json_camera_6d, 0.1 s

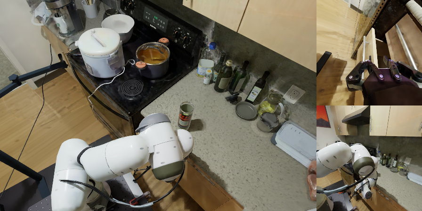R -25 270 1310, -25 -25 93, 65 -76 -3, 50. Camera 1528, 0 -57 -82
{"arm": {"position": [-0.025, 0.270, 1.310], "rotation": [-0.718, -0.596, -0.359, 0.648, -0.761, -0.031], "gripper": 0.050}}

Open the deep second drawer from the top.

{"arm": {"position": [-0.028, 0.293, 1.332], "rotation": [-0.687, -0.637, -0.350, 0.665, -0.745, 0.052], "gripper": 0.044}}
